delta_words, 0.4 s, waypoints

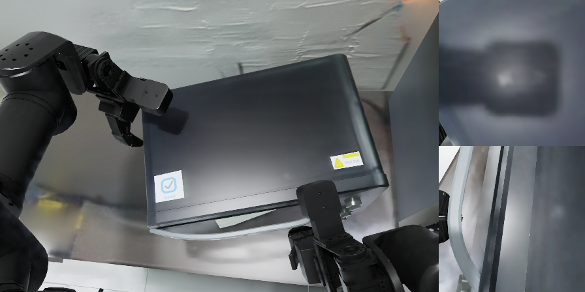R 25 697 74, -29 89 35, 93 18 31, 0. L -273 683 316, 11 99 -3, -40 1 -92, 88. Camera 883, -17 92 35, 98 18 0

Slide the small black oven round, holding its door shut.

R right 6 up 14 away 31 tipaway 4 cw 2 L left 11 down 14 near 34 tipnear 4 ccw 1 tipleft 1 close 5
